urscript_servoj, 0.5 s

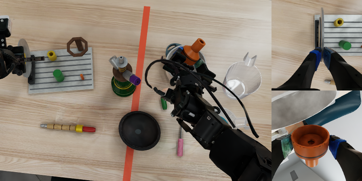R joints 37 24 -73 59 -77 25 -24, 435 -127 96, 88 -1 -48, 23 88 41, 52. L joints -22 -45 19 82 -48 18 65, 349 299 137, 43 8 -90, 20 -98 1, 3. Camera 58 -32 897, 31 4 -95, 12 -99 0
servoj([0.6438, 0.4207, -1.2669, 1.0279, -1.3522, 0.4351, -0.4227]) # right
rq_move(112) # right
servoj([-0.3754, -0.7933, 0.3248, 1.4352, -0.8363, 0.3209, 1.1362]) # left
rq_move(247) # left

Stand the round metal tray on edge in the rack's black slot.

servoj([0.6397, 0.4271, -1.2671, 1.0306, -1.3522, 0.4325, -0.4235]) # right
rq_move(152) # right
servoj([-0.3698, -0.7735, 0.3363, 1.3972, -0.8266, 0.3065, 1.0983]) # left
rq_move(255) # left
